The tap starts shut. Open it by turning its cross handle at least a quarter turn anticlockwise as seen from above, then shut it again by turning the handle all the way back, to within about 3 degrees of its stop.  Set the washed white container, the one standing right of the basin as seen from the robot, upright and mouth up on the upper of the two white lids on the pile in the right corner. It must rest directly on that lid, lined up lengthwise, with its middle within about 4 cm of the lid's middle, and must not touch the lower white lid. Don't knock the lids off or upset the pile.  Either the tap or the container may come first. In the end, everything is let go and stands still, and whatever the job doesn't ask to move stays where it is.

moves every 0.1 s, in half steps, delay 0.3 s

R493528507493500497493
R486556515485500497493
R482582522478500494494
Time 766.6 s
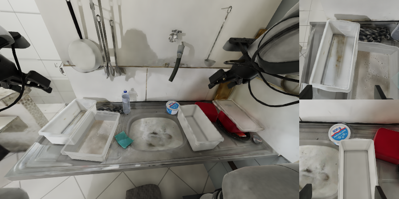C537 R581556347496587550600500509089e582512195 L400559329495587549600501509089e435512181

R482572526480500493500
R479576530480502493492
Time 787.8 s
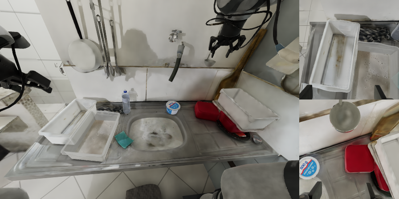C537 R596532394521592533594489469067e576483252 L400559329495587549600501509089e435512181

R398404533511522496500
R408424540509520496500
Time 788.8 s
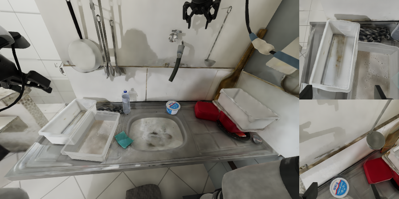C537 R560503404531583547586497448076e570483261 L400559329495587549600501509089e435512181

R446486551502512498500
R454490547500512498500
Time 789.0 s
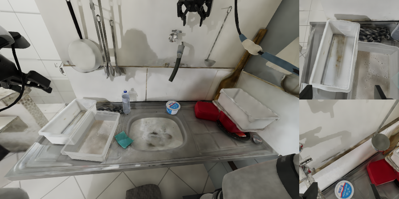C537 R554501407533581548584498446076e569483266 L400559329495587549600501509089e435512181

R465492543500510500500
R469492538500510500500
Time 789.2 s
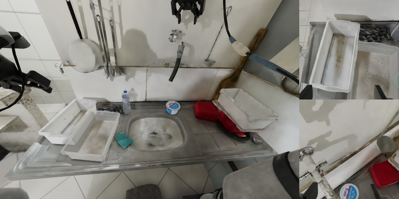C537 R548500410535579549582499443076e567484271 L400559329495587549600501509089e435512181

R472496534498508500500
R477496527498508498500
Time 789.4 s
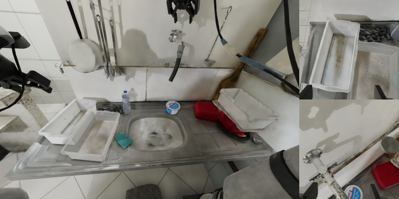C537 R545499413536579550581500442076e566485276 L400559329495587549600501509089e435512181

R480498524496508499500
R484500521496508499500
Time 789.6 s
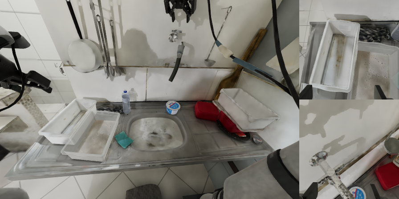C537 R542498416537578551580501441076e565486279 L400559329495587549600501509089e435512181

R485500519496506499500
R487502519496506499500
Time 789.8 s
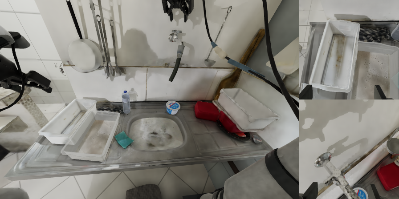C537 R540498417537577551580501440076e564487281 L400559329495587549600501509089e435512181

R489502518496506499500
R494502513496506499500
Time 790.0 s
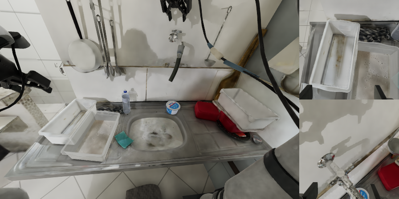C537 R538497418538577551579502439076e563488283 L400559329495587549600501509089e435512181

R498504511494504499500
R503504507494504499500
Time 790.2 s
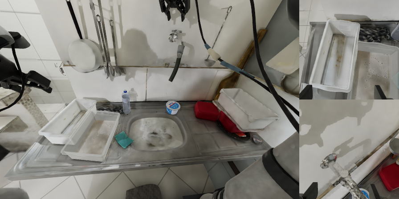C537 R537497419538577552579502438076e562488285 L400559329495587549600501509089e435512181

R505504505494504499500
R507504505494504499500
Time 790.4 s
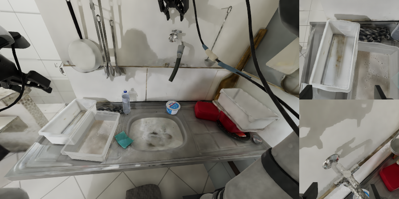C537 R536497420539576552579502438076e561489286 L400559329495587549600501509089e435512181

R507506503494504499500
R505504505
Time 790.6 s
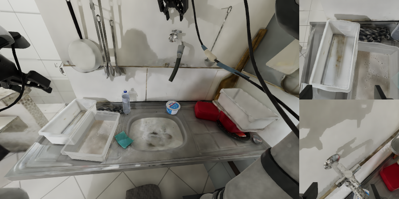C537 R536497420539576552578502438076e561489287 L400559329495587549600501509089e435512181

R503500506
R503496504
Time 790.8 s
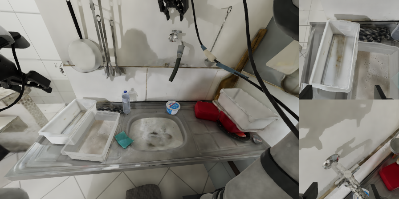C537 R536497420539577551578501437076e561490288 L400559329495587549600501509089e435512181

R502496502
R502496498
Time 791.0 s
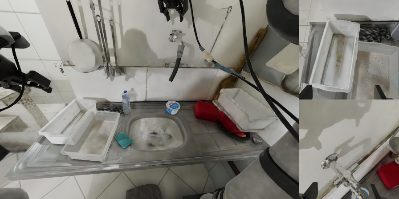C537 R536498420540577549577500437076e561490289 L400559329495587549600501509089e435512181

R502498498
hold
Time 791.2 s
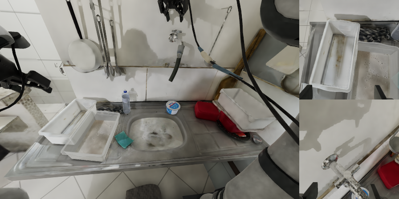C537 R536498421540578549577501436076e560491290 L400559329495587549600501509089e435512181

hold
hold
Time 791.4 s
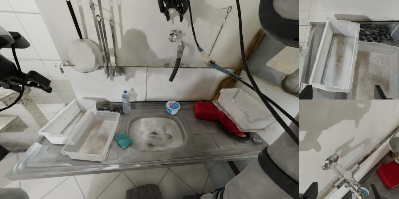C537 R536498421540578549577501436076e560491290 L400559329495587549600501509089e435512181

hold
hold
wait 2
